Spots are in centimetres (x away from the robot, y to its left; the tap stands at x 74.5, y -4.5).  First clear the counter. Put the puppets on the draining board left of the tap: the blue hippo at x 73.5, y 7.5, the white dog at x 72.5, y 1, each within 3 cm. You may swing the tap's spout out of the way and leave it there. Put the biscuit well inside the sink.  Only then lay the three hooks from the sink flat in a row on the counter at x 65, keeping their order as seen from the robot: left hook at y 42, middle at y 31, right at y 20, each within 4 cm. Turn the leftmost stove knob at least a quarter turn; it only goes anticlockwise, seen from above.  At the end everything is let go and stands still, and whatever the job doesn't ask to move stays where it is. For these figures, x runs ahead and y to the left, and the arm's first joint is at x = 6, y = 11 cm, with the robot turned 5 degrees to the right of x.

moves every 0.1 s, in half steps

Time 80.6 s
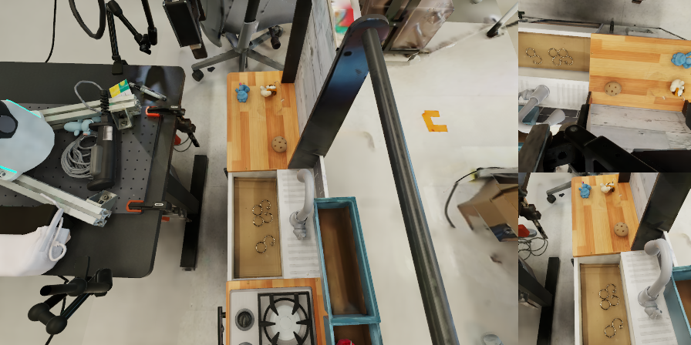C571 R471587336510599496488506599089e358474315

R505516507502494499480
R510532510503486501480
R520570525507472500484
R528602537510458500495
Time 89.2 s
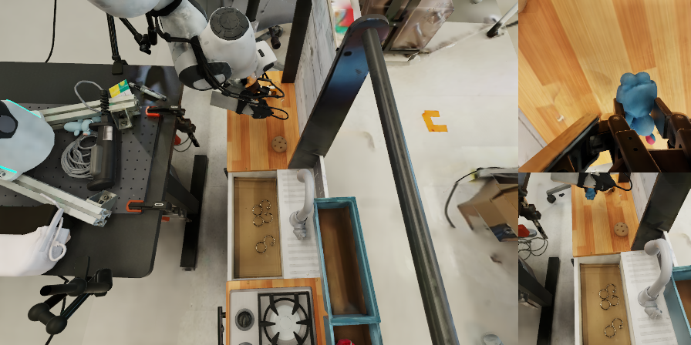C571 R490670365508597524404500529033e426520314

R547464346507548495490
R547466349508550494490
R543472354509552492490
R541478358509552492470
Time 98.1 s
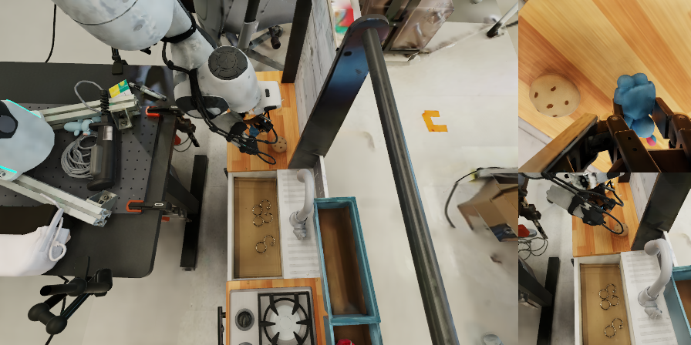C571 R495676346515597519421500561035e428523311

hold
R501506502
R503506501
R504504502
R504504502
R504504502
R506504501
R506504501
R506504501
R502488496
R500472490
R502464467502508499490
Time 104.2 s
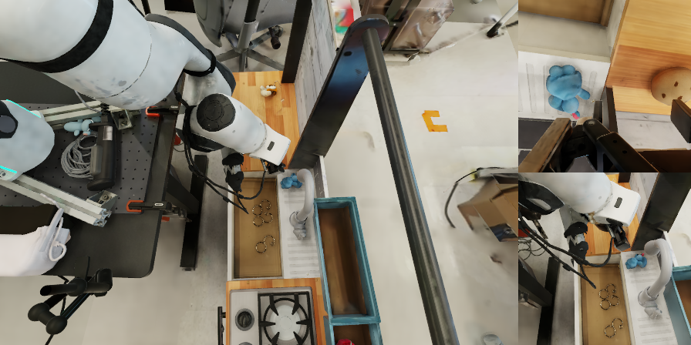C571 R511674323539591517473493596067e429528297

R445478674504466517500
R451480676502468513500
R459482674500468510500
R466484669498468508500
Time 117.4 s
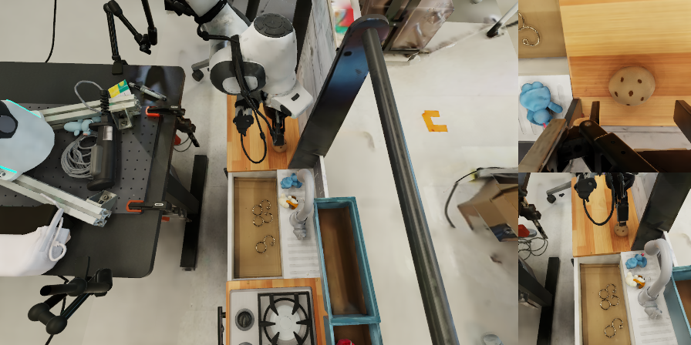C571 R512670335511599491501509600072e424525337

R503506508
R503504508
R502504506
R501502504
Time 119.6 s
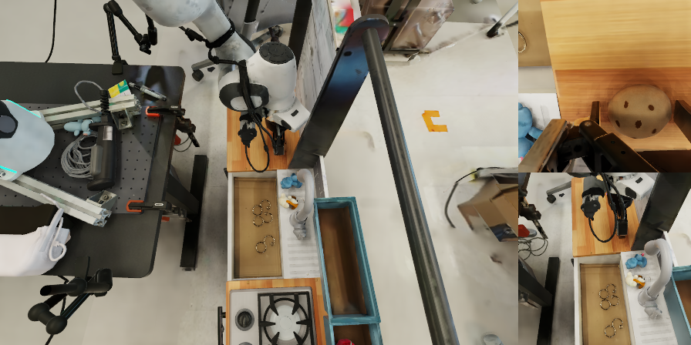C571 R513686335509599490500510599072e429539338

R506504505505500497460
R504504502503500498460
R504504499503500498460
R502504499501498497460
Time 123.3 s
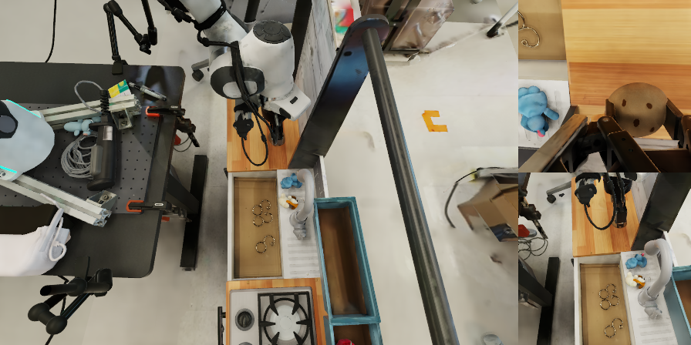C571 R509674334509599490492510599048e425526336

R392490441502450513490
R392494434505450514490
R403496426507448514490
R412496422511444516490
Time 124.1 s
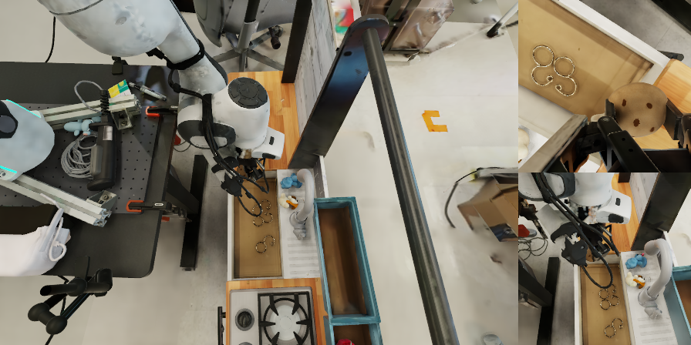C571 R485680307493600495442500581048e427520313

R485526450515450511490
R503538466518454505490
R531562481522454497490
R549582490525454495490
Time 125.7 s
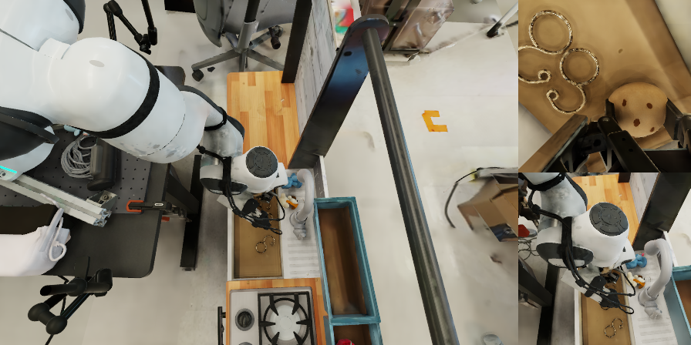C571 R489709300490599508415487551047e433549293

R517504508503496493517
R515504507504496495517
R512504507502496496517
R508504504503498498510
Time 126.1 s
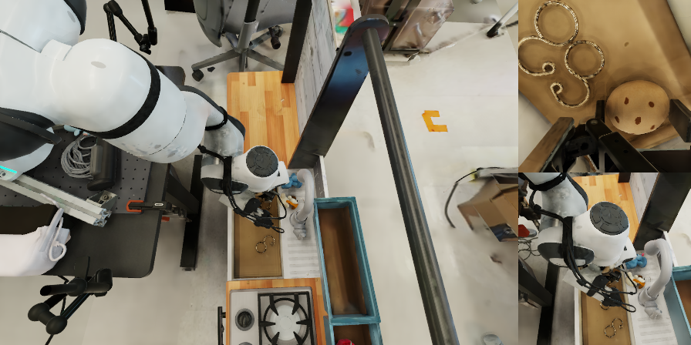C571 R491709301492599508414489549064e433549293

R504502502
hold
hold
hold
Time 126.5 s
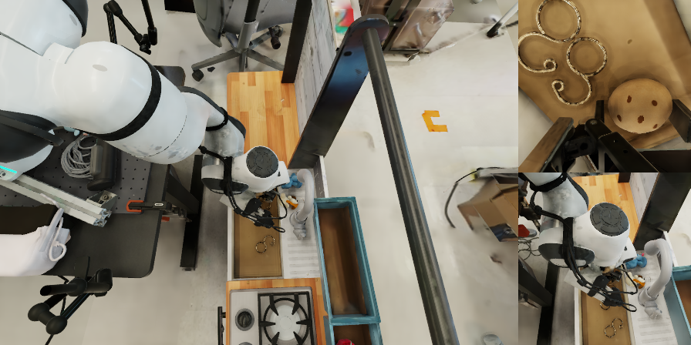C571 R491710301492599509413489549064e433550293

hold
hold
hold
hold
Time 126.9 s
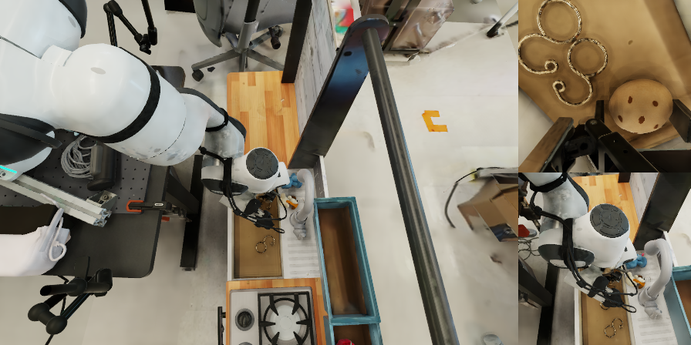C571 R491709301493599510414489549064e432550292

hold
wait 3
R499482498
R501462497
R500442493
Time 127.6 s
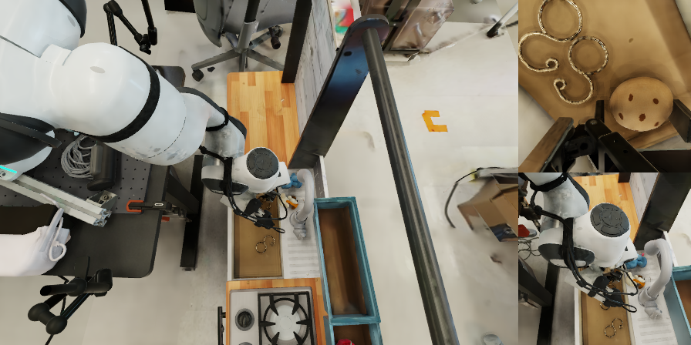C571 R492709301493599510414489549064e432549292

R496422491
R485428489497504502500
R473440489495508506500
R459462489490524510500
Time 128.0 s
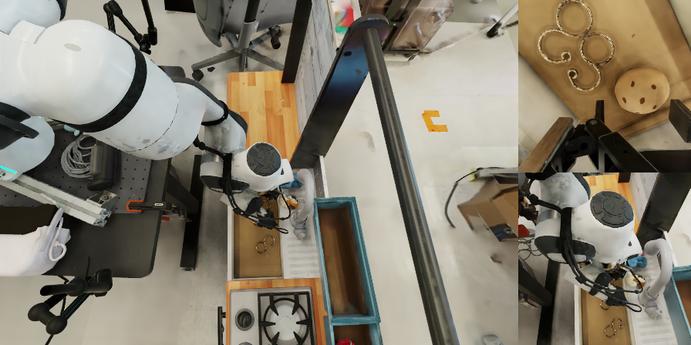C571 R494702300494599510415490551064e432543293

R451478485482540512500
R451490478476548514500
R459494475475550513500
R473488475476542511500
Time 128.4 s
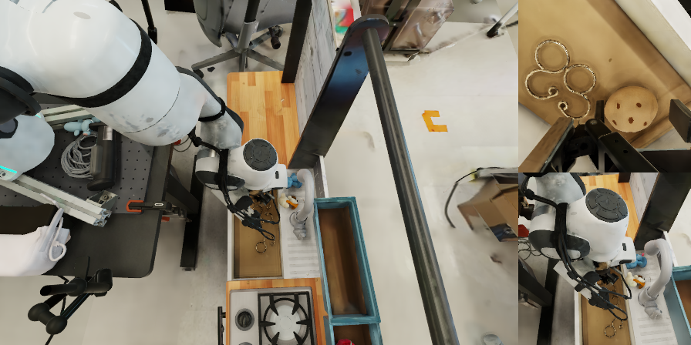C571 R488703297490599503428491569064e433541298

R485482474480536509500
R492478471489516505486
R500474471497500502486
R508468463506478498489
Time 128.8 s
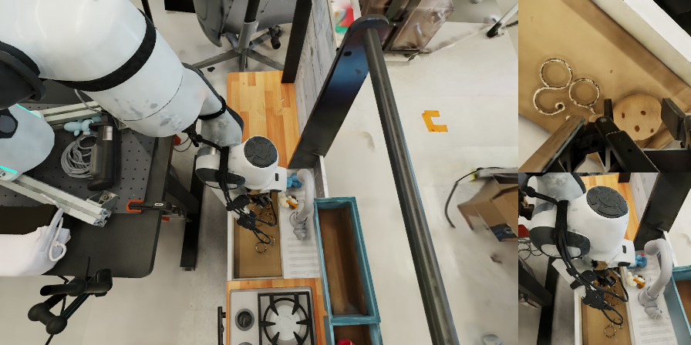C571 R488702295489599500433493574051e433541300

R517462454514462495500
R525458451517456493500
R527454450517458493500
R523460460514466495500
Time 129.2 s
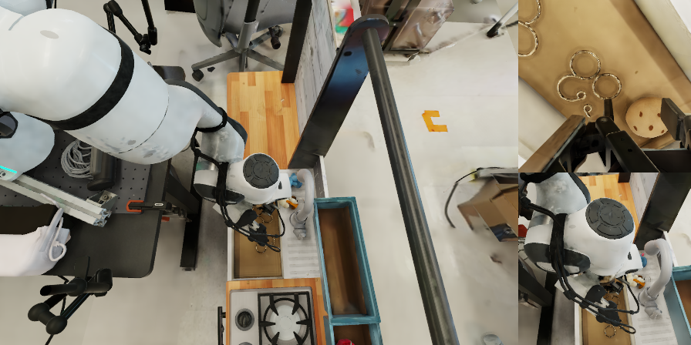C571 R492698288494600507419491559050e430540290

R518466473509474499500
R509476489504482502500
R503484498499488503500
R498488501498492504500
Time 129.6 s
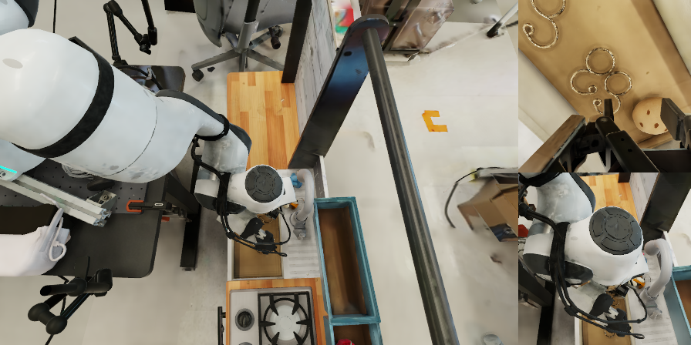C571 R494696286495599510415490552050e429539285

R496488501498494504500
R495488496498496504500
R495490493498496504500
R497490495
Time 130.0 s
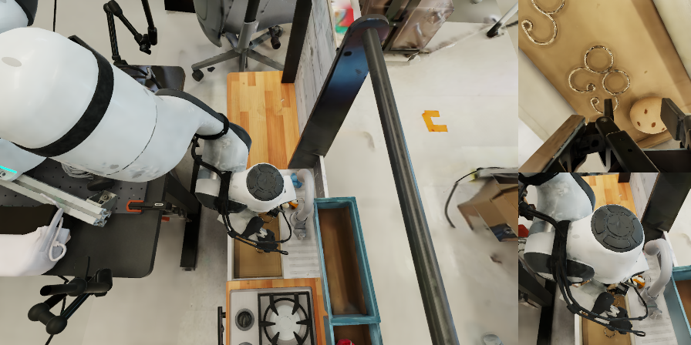C571 R494696286494599510414489550050e429539285

R498490494
R498492497
R499496498
hold
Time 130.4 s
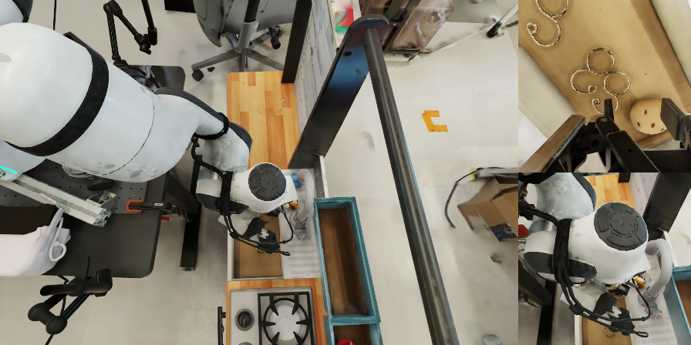C571 R494694285493599509414489549050e428538285

R498502504
R498502504
hold
hold
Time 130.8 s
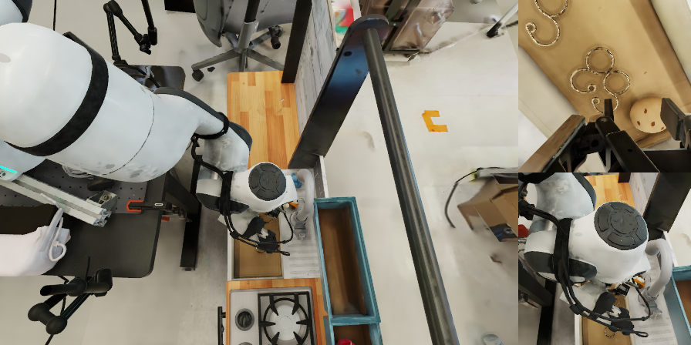C571 R494694286493599509414489550050e428538285

hold
hold
hold
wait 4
R501510497502490499469
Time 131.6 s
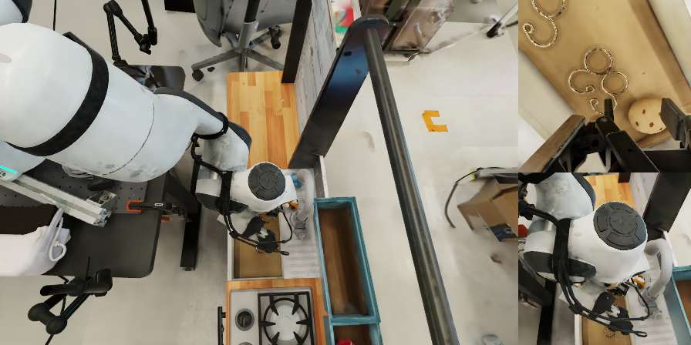C571 R493695286492599509414489550048e428538284

R500522493506482498469
R500532493508474497473
R502540492511468498483
R505550494509476499494
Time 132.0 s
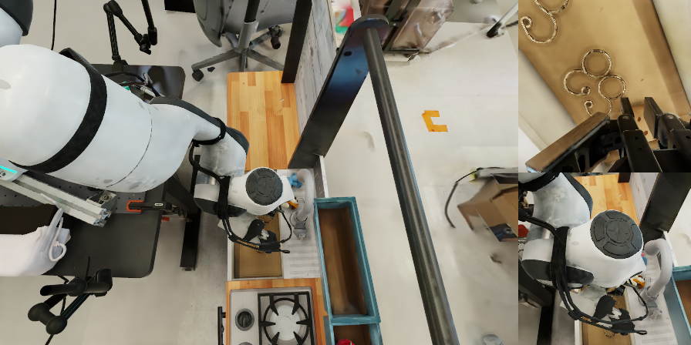C571 R491697285492599511409488540019e428540282

R509556496506484498500
R512560499503490498500
R512562504503492498500
R513556505503494498500
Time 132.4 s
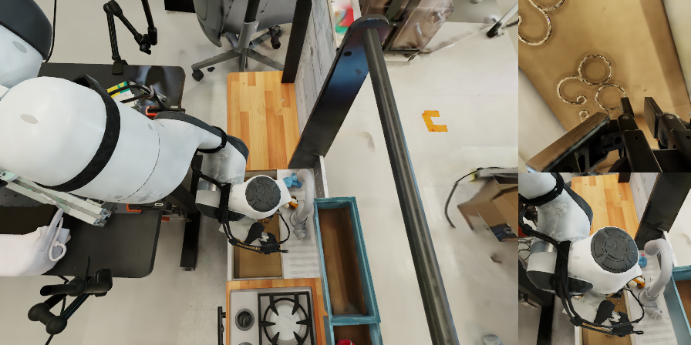C571 R490704285491599513408487537019e428546280

R517550503501494497500
R517544500
R517540500
R517532500
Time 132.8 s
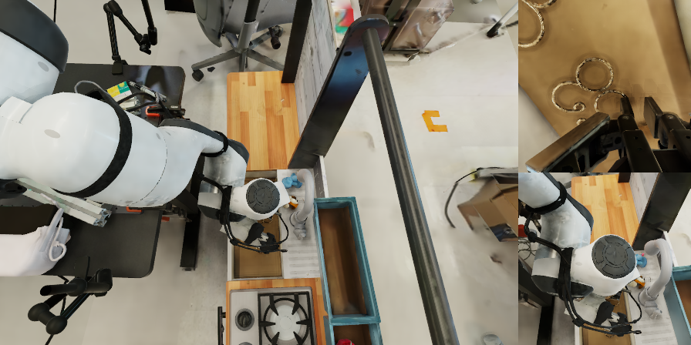C571 R490708286490599513408486536019e429550280

R519524499
R518518498499496496500
R518514498499496496500
R516514499
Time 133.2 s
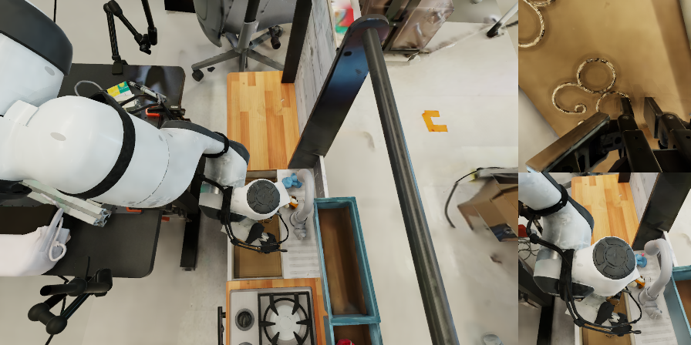C571 R490709286491599513408486536019e429552280

R516514499
R512514499
R509510499
R504506499
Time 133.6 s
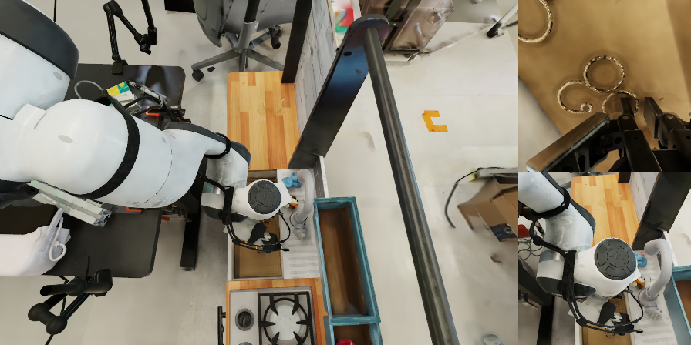C571 R492711286492599513407488535019e429553281

R503502498
hold
hold
R496502498
R496502498
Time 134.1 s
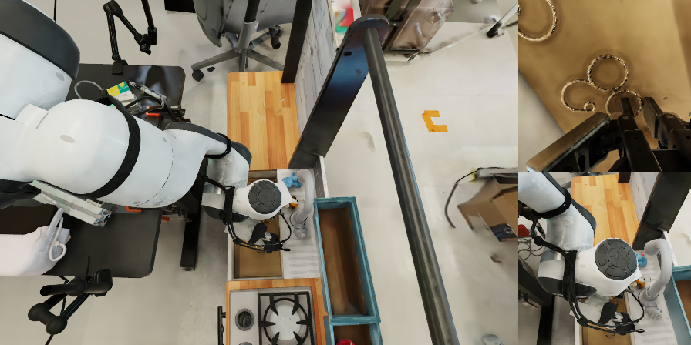C571 R493711286492599513407488535019e429554281

R496502498
R496500498
R496500498
R496500498
R496500498
R496506498
R494510499
R494510499
R494510499
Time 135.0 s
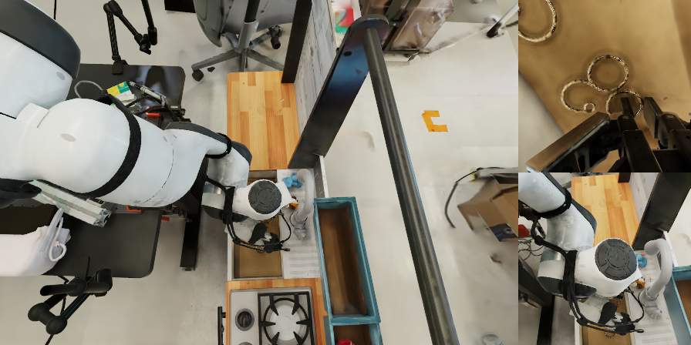C571 R493711286492599513407488535019e429554281

R492510498500500500481
R487510499500500500481
R487510499500500500484
R486510500501500502495
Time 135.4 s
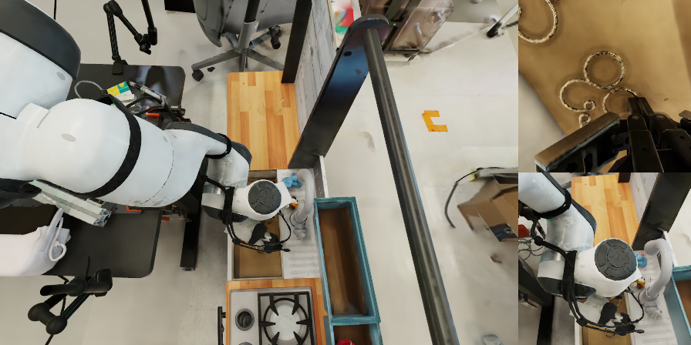C571 R493711286493599513407488535005e429554281

R487510502501500502495
R487510502501500502495
R487496499
R489482498
R491462494
R492442491
R491436494
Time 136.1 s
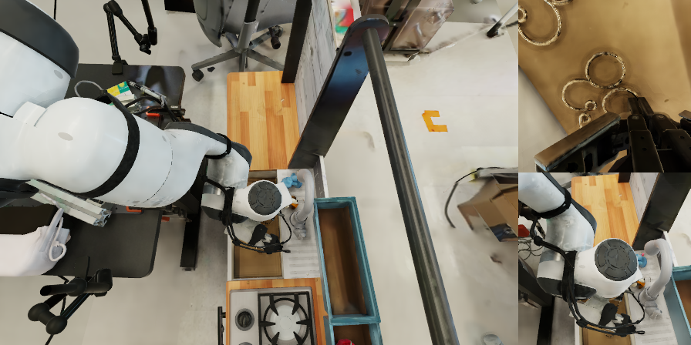C571 R493710285493599512407489535005e429553281

R491434497
R487444502
R485458506
R481466508
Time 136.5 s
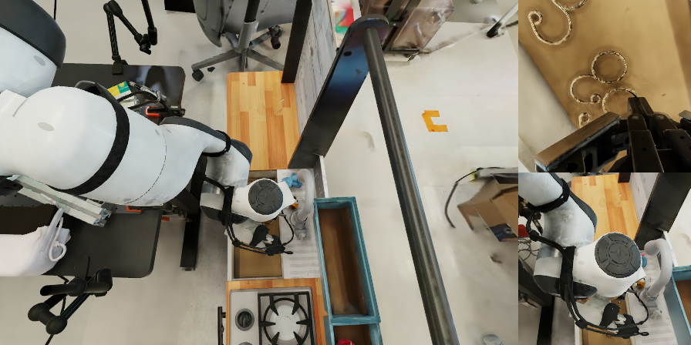C571 R494705284494599512407490535005e429549281

R481472508
R483474507
R486472507
R489474505
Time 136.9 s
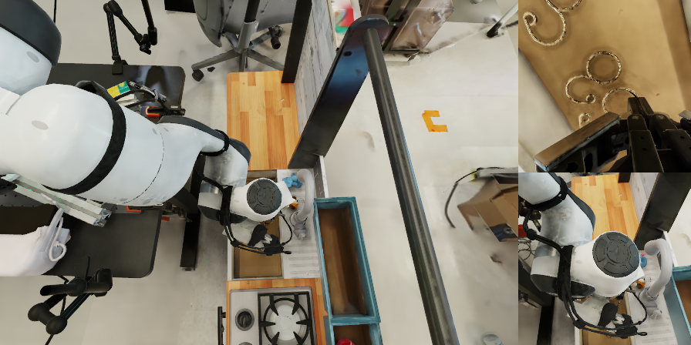C571 R493704284493599512407489535005e428547280

R493478507
R495486506
R498496504
hold
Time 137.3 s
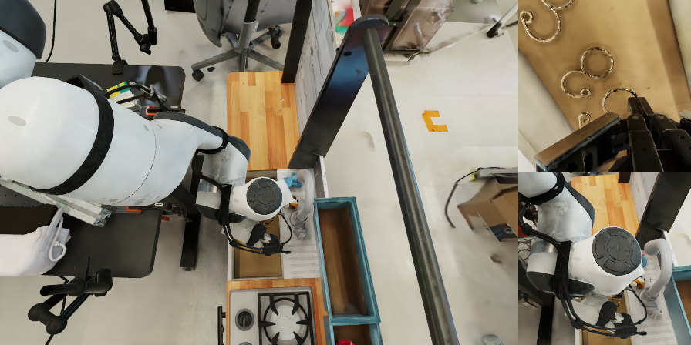C571 R492701285492599514407487535005e428544279

R501506502
R503506501
R504506499
R504506499
R503506498
R504506499
R504506499
R504506499
R505488497
R507470495
R499444513501502497495
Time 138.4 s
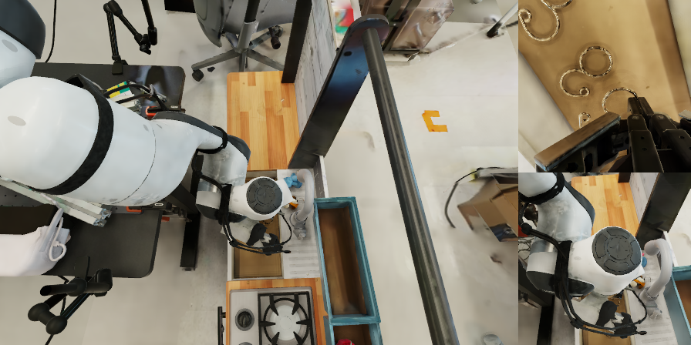C571 R492701285492599514407488535005e427543279

R490420528503504498495
R475398556506506498495
R464382578508510497495
R467386607508512494495
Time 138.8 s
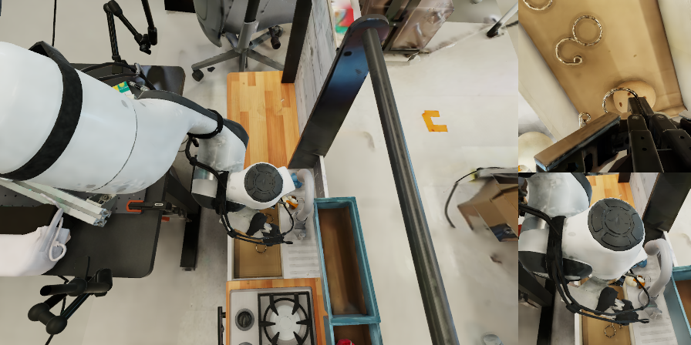C571 R492690293494598518407488535005e426535280

R473394630506514491495
R485418648502512489495
R494440657499512488495
R500460663498512489495
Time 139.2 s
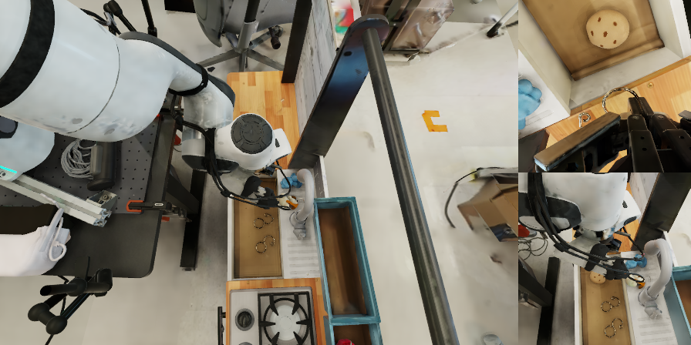C571 R492679316499598521408491539005e425525288

R504472665498512489495
R506482661497514492495
R507490655495514493495
R508496650494514495495
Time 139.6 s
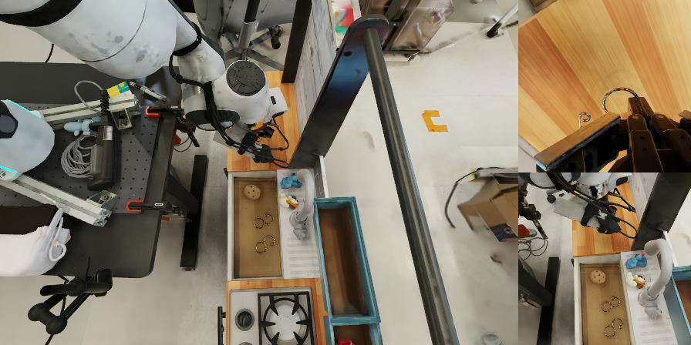C571 R492678344502598522410493542005e428525303

R511502647494514495495
R517506648495512493495
R522512649495512493495
R523518637495512493495
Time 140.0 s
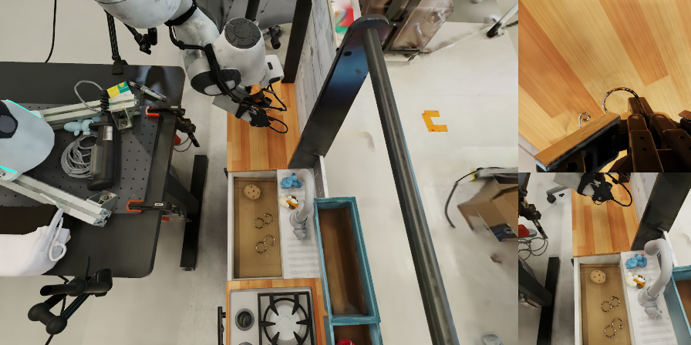C571 R492678369504598520411494545005e429526320

R525520626495512493495
R525524600498510494496
R524526578498510494496
R523536545498508497500
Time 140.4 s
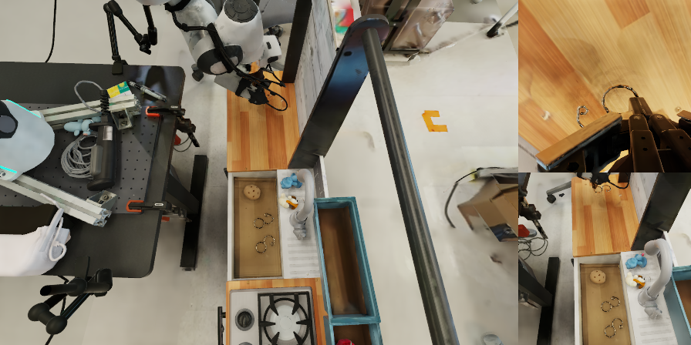C571 R492680386506598520412496547003e428531332

R525546522498508497500
R523546509498506497500
R519542504499506498498
R518528502498506497498
